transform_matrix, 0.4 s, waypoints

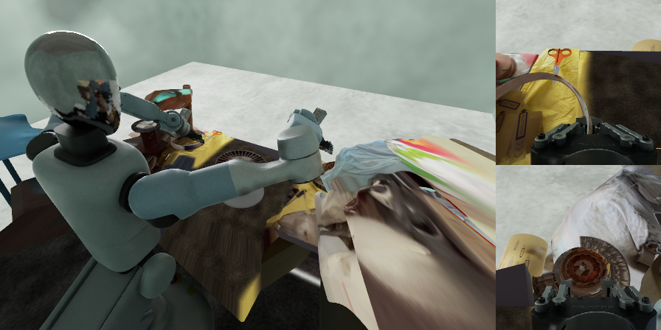R 735 -432 187, 67 -22 -71, -31 -95 0, 42. L 678 205 73, 68 1 -73, 1 -100 0, 7. Camera -319 -633 841, 71 40 -58, 49 -87 0
right matrix: 0.675 -0.308 0.670 0.735 -0.218 -0.951 -0.218 -0.432 0.705 0.001 -0.709 0.187; gripper: 0.042
left matrix: 0.730 0.007 0.684 0.678 0.003 -1.000 0.007 0.205 0.684 -0.003 -0.730 0.073; gripper: 0.007

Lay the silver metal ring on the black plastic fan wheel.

right matrix: 0.676 -0.307 0.670 0.735 -0.217 -0.952 -0.218 -0.432 0.705 0.002 -0.710 0.187; gripper: 0.041
left matrix: 0.713 -0.212 0.668 0.631 -0.157 -0.977 -0.142 0.091 0.683 -0.004 -0.730 0.170; gripper: 0.000
